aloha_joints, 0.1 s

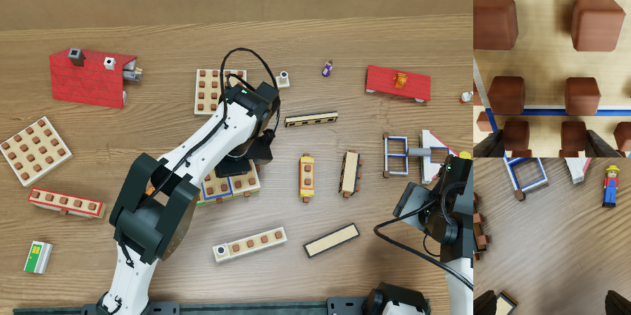R joints -15 50 47 -62 5 12, 189 -318 172, 37 -20 -91, -49 -87 0, 64. L joints -35 125 99 -76 -10 42, 317 61 66, -6 26 -96, -98 -21 1, 45. Camera 34 36 906, 34 -1 -94, -3 -100 0
[-0.612, 2.178, 1.724, -1.324, -0.172, 0.725, 0.49, -0.268, 0.872, 0.816, -1.082, 0.081, 0.213, 0.70]

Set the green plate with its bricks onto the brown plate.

[-0.612, 2.178, 1.724, -1.324, -0.172, 0.725, 0.66, -0.268, 0.872, 0.816, -1.082, 0.081, 0.213, 0.70]
